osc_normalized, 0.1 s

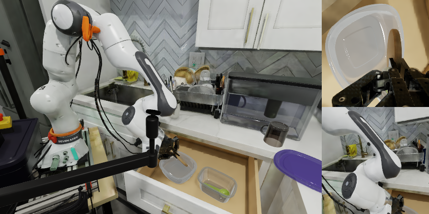R 437 -306 144, 61 -2 -79, 79 -3 61, 10. Camera 110 -771 664, 42 80 -42, 89 -46 0

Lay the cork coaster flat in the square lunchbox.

[0.003, 0.004, -0.071, 0.000, 0.000, 0.000, 0.99]
